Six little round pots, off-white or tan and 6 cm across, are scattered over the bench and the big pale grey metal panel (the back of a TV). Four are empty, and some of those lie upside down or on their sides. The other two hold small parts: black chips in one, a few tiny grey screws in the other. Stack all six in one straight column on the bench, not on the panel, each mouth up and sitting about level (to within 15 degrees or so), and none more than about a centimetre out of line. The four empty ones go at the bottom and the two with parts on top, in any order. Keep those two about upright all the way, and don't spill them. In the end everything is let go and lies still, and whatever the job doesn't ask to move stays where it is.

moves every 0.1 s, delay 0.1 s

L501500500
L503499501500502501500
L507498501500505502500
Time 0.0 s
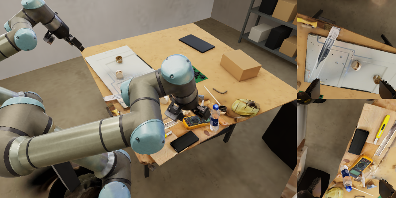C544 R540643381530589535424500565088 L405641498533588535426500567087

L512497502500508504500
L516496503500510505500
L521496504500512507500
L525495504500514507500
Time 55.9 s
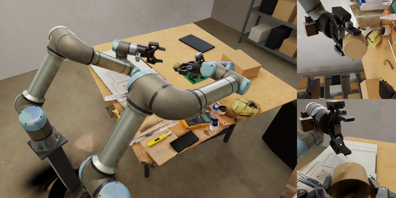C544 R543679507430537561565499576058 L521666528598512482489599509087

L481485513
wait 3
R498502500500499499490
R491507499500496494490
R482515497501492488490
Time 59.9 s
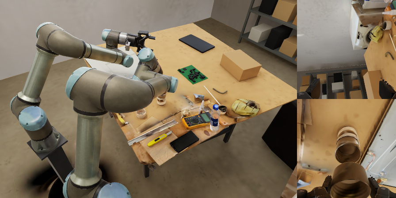C544 R521704498532587537424500565058 L511658536598512482490599509087

R501517501499500501490
R501518500
R501518500
R502517500
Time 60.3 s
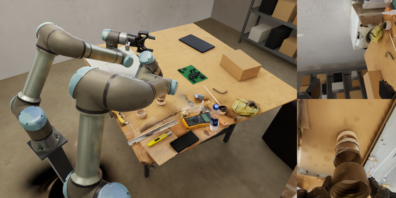C544 R522710498531588536424500565058 L511658536598512482490599509087

R501518500499500501490
R501515500
R501512500
R501506500500500500530
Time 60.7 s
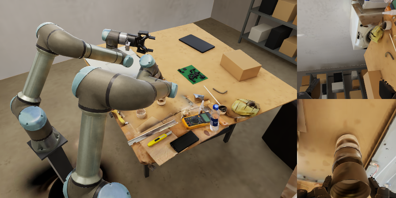C544 R522715498531588536424500565058 L511658536598512482490599509087

R501505499499500500530
R501503499499500500530
R501503499499500500523
R501495500500500500512
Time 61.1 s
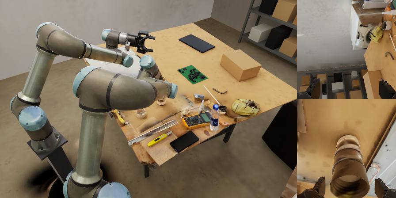C544 R522716498531588535424500565082 L511658536598512482490599509087

R501489500
R498485498
R496485496
R494486493
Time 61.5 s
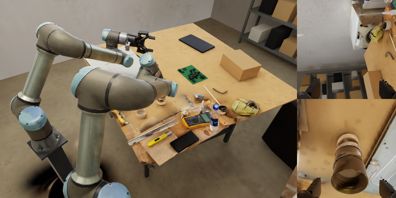C544 R521713498531588535424500565088 L511658536598512482490599509087

R494487492
R494487492
R494487493
R494487493
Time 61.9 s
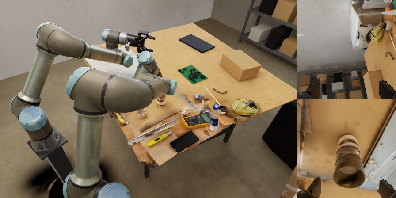C544 R519708495531588535424500565088 L511658536598512482490599509087

R494487493
R494487492
R493487492
R496492495
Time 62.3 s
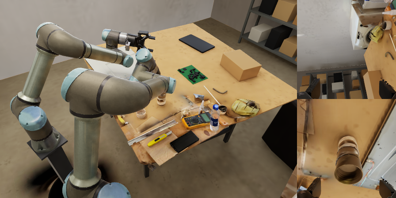C544 R517703493531588535424500565088 L511658536598512482490599509087

R498497498
hold
hold
R481521488497500503500
R440563459491500509500
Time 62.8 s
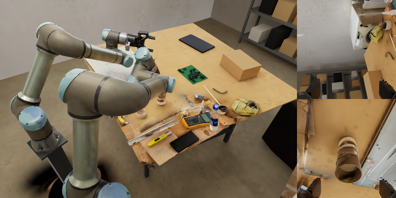C544 R516702492531589535424500565088 L511658536598512482490599509087

R404598428485500514500
R429570444489500510500
R453545458492500507500
R483515484497500502500
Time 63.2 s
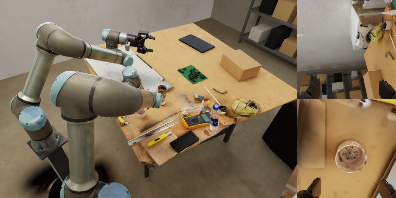C544 R491728473519596522424500565088 L511658536598512482490599509087

R486512487497500502500
hold
hold
hold
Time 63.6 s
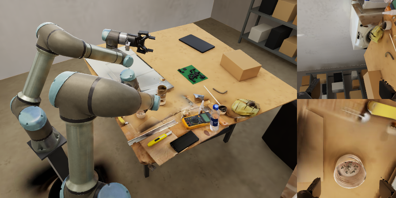C544 R487731469517597519424500565088 L511658536598512482490599509087

hold
R501505501
R501511501
R501517501
R501518500
R501518500
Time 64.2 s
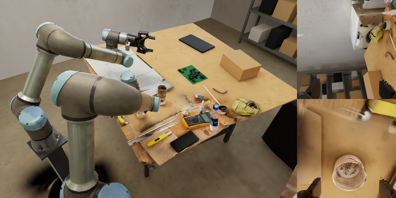C544 R487735470517597520424500565088 L511658536598512482490599509087

R501518500
R501518500
R501518500501500500500
R501513499501500500460
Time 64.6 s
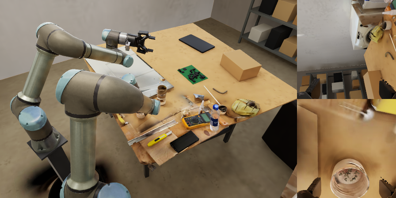C544 R487740470517597520424500565088 L511658536598512482490599509087

R500508499500500500460
R500503499499500500460
R500503499499500500460
R500502499500500500460
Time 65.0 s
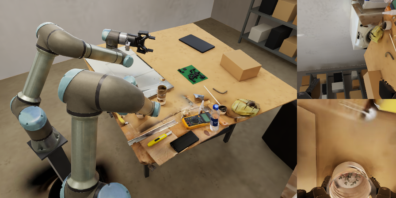C544 R488743470517596520424500565061 L511658536598512482490599509087

R500502499500500500460
R500496499500500500460
R499490499
R500484499
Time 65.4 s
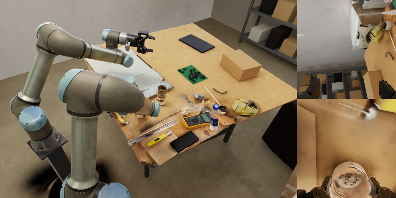C544 R488743470517596521424500565061 L511658536598512482490599509087

R500482500
R500483500
R500483500
R500483501
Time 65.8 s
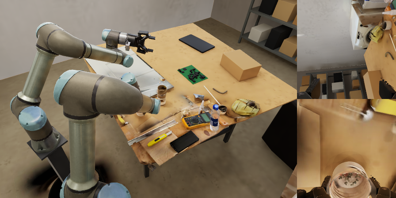C544 R488737470517596520424500565061 L511658536598512482490599509087

R500482501
R500483501
R500483500
R500483500
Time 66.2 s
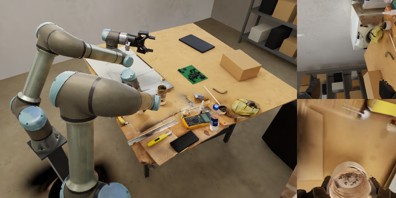C544 R488731470517596520424500565061 L511658536598512482490599509087

R500483500
R500483500
R500483500
R500482501
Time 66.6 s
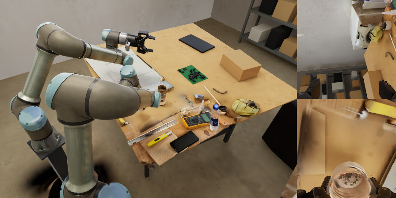C544 R488726470517596520424500565060 L511658536598512482490599509087

R500483501
R500483500
R500483500
R500482500
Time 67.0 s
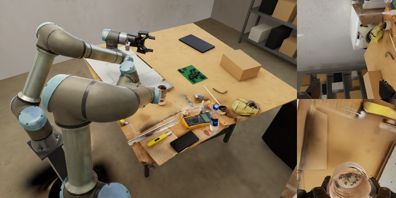C544 R488719470517596520424500565060 L511658536598512482490599509087

R500482501
R500483500
R500483500
R500489500
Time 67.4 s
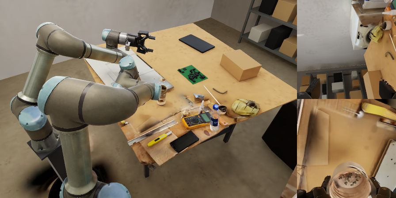C544 R488713470517596520424500565060 L511658536598512482490599509087

R500494500
hold
hold
R507496508
R525489526
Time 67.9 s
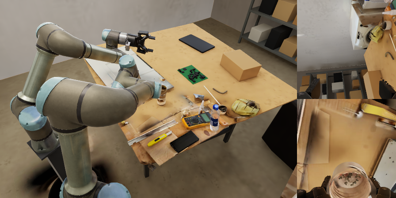C544 R488711470517596520424500565060 L511658536598512482490599509087

R549480548
R568475561
R575474560
R569479549
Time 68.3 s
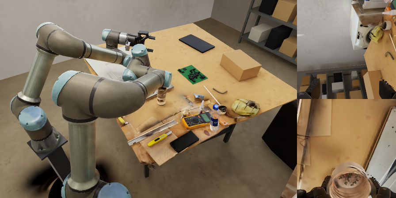C544 R505704487517596521424500565060 L511658536598512482490599509087

R549486532
R523495514
R506500503
hold
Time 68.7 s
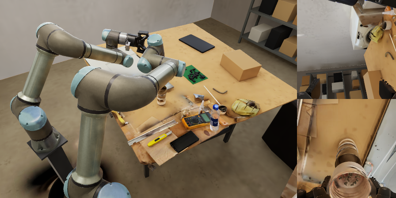C544 R521699497517596521424500565060 L511658536598512482490599509087

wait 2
R501506500499500500490
R501512500
R501516501
R501516501
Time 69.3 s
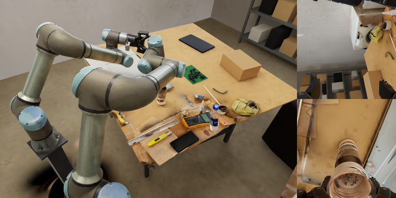C544 R521701497517597520424500565060 L511658536598512482490599509087

R501516501499500500490
R501516500
R501513500
R500510500
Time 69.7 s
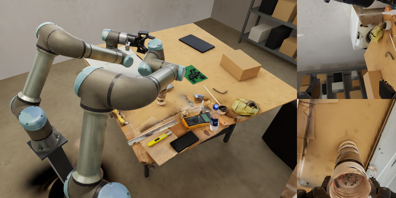C544 R522707498517597519424500565060 L511658536598512482490599509087

R500506500500500500528
R500503500500500500528
R500501500500500500528
R500501500500500500522
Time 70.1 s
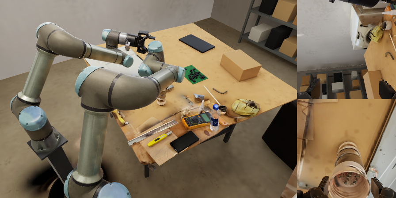C544 R522709498517597519424500565066 L511658536598512482490599509087

R500495500500500500510
R500489500
R500483500
R501480501
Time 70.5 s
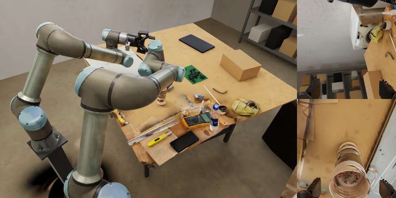C544 R522707498517597519424500565088 L511658536598512482490599509087

R500481501
R501481501
R500481500
R500481501
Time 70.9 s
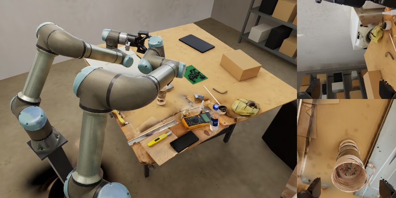C544 R522701498517597519424500565088 L511658536598512482490599509087

R500481500
R500481501
R500481500
R500481501
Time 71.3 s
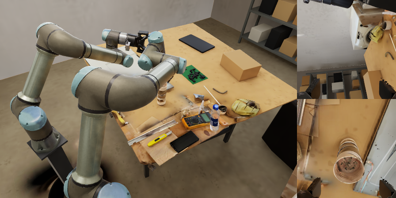C544 R522695498517597519424500565088 L511658536598512482490599509087

R500487500
R500492501
R500497500
R500498500
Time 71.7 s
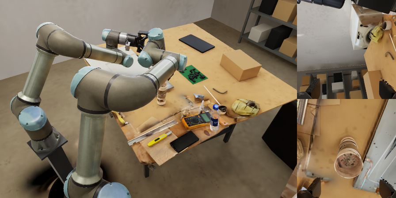C544 R522692498517597519424500565088 L511658536598512482490599509087

hold
hold
R500498500
R500498500
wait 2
R507501502499501501500
R529507504498502501500
R560516507496505503500
R591528506495507504500
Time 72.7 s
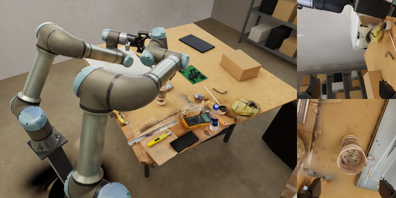C544 R525692498516597518425500566088 L511658536598512482490599509087

R613537500493509506500
R627545490493509506500
R633550477493510507500
R630555465494510507500
